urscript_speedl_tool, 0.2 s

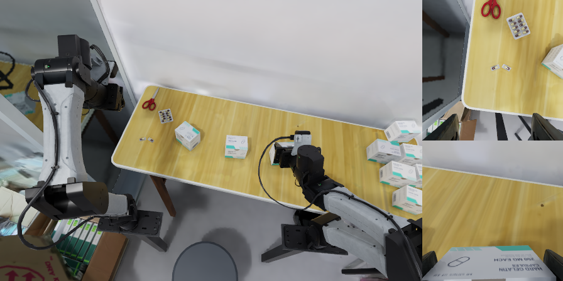R 294 752 425, -4 45 89, 100 1 4, 84. L -276 560 453, 5 90 44, 100 -2 -8, 56. Camera 862, 2 86 51, 100 -2 0

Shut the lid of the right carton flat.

speedl(in_tool([0.119, -0.002, 0.034, 0.00, -0.02, -0.01]), a=5) # right
rq_move(2) # right
speedl(in_tool([0.000, 0.000, 0.000, 0.00, 0.00, 0.00]), a=5) # left
rq_move(109) # left
